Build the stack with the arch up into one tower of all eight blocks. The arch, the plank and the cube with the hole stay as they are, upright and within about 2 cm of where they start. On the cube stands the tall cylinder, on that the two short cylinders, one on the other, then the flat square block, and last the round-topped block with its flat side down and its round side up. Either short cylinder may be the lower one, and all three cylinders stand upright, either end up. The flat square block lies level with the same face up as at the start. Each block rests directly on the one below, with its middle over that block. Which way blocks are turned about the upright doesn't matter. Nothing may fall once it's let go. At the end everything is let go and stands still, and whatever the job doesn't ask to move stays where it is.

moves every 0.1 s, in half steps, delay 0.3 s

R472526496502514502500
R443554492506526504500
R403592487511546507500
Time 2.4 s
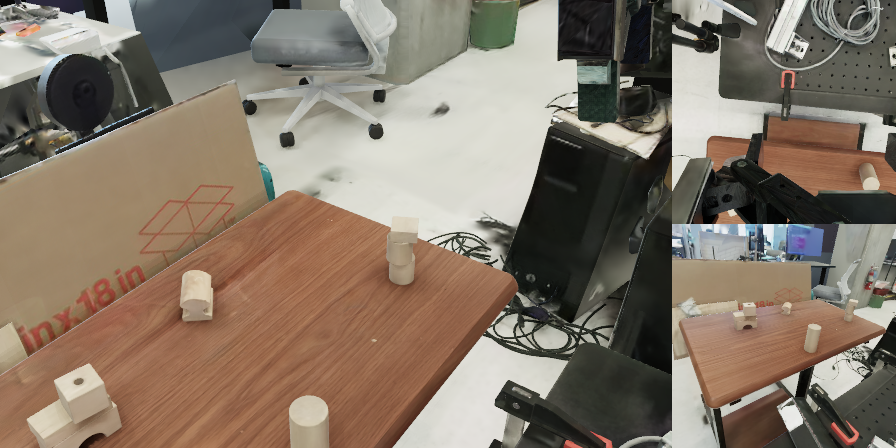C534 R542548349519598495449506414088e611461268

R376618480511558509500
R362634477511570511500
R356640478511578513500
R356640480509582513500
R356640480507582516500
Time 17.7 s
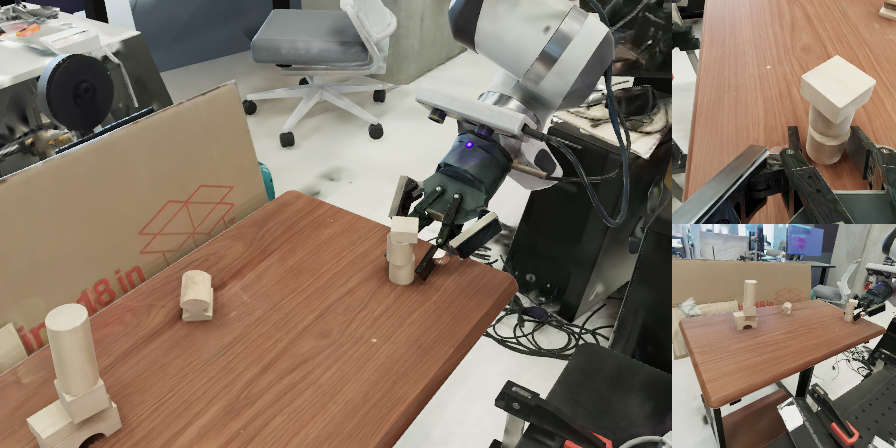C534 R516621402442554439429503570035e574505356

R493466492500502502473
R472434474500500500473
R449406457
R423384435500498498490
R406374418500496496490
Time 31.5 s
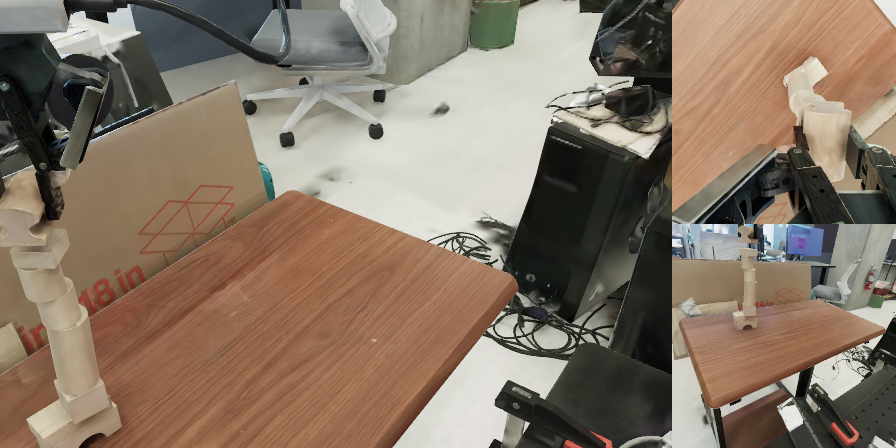C534 R445567348499600500401499486032e552469302

R498510500
R496506500
R496504500
R496504502
R496504502
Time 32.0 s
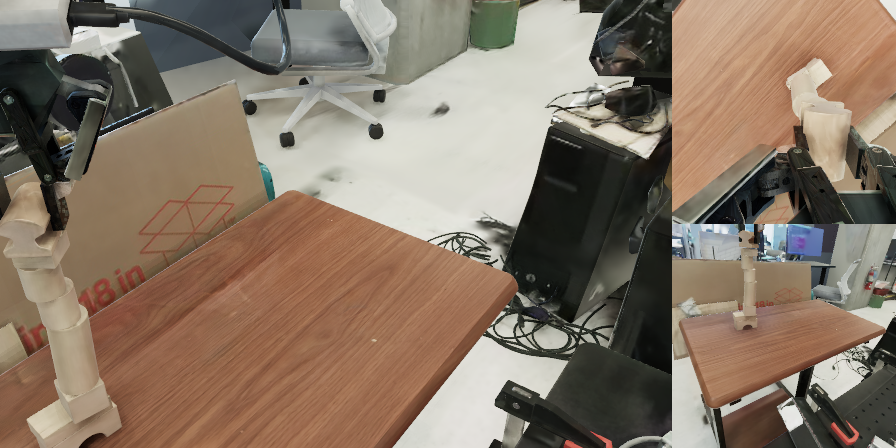C534 R445569348500600500401500486032e551470302

R496504502500500500532
R496504502500500500532
R498478502500500500532
R498452500500500500523
R512424495500500500514
R529406486498500498505
R554410474
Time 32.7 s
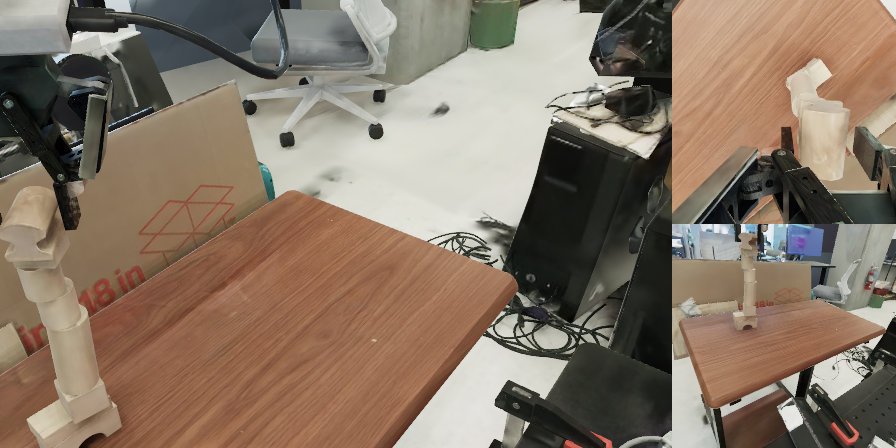C534 R444569348500600500401500486054e551469302

R572420465
R564448468
R552472472
R541490479
R531498484
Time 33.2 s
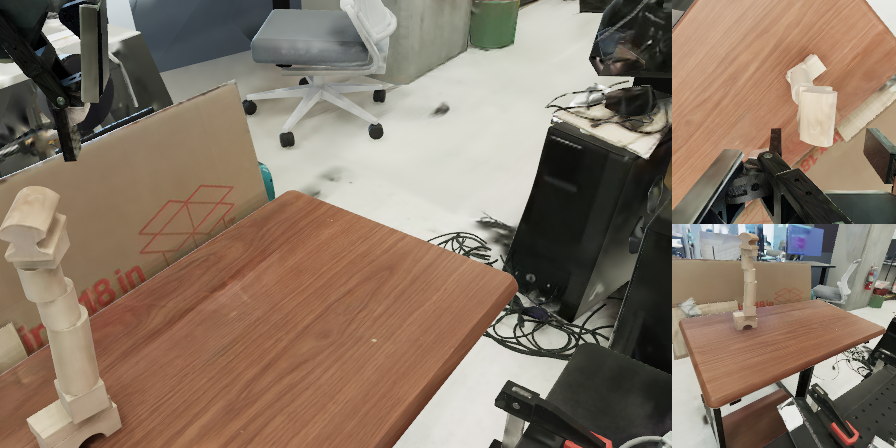C534 R447556348499600501401499486063e555467300

R527500486
R523496486
R521494489
R515492491
R510494493
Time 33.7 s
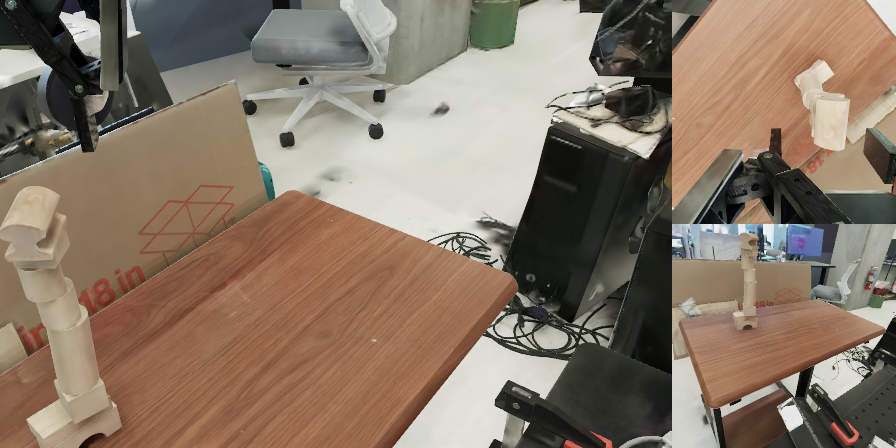C534 R450555346499600501401499486063e559464298

R504496496
hold
R496502498
R494504498
R494502500
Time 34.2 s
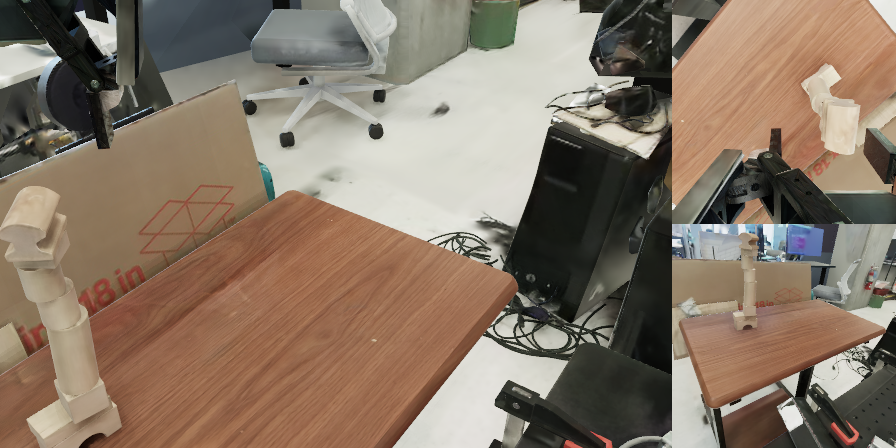C534 R453553345500600501401500486063e561463297

R494502502
R496502502
R496502502
R496502502
R496502504
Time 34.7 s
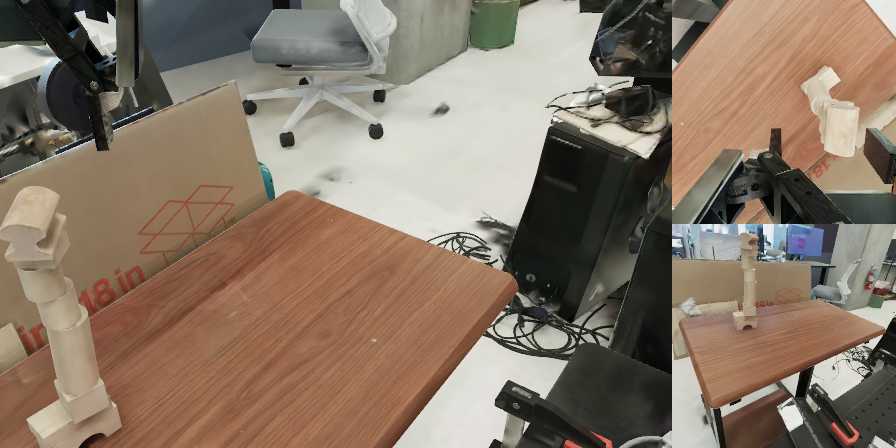C534 R453553344500600500401500486063e561463297

R496502504
R496502502
R494502502
R494502502
R494500502
R494498502
R496498500
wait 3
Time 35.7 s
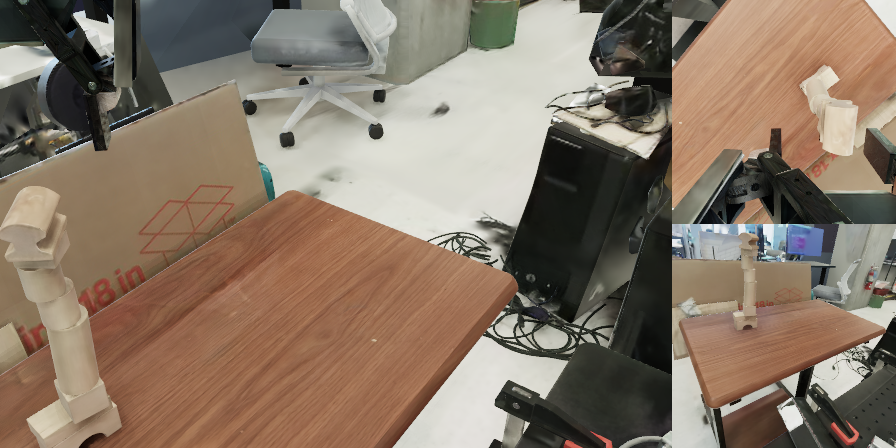C534 R453554345500600500401500486063e561464298

done
